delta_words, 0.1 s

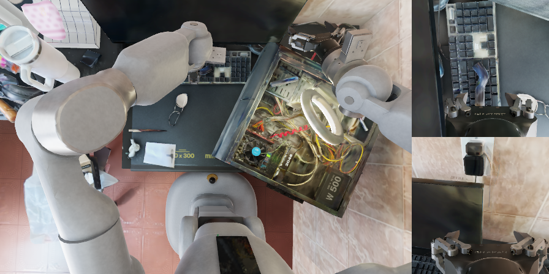R 300 660 357, -11 59 80, 99 -1 14, 102. L -16 861 292, 2 99 15, -7 15 -99, 74. Camera 971, 2 100 5, 100 -2 0

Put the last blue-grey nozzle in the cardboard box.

L right 3 down 5 away 3 tipaway 0 open 1
